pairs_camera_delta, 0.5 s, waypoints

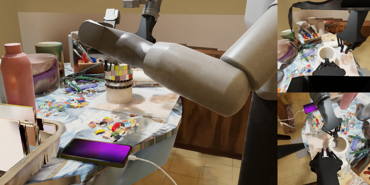R 0 -130 909, -25 96 -9, -86 -18 48, 11. L -78 -104 896, 6 7 100, 100 4 -7, 0. Camera 370, 0 -94 -35

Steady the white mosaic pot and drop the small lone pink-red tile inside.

R: position x=-49 y=-8 z=+13 rotation rx=-5.4 ry=+1.3 rz=+4.2 grip=-7 | L: position x=+1 y=+3 z=+1 rotation rx=-0.5 ry=+0.1 rz=-0.4
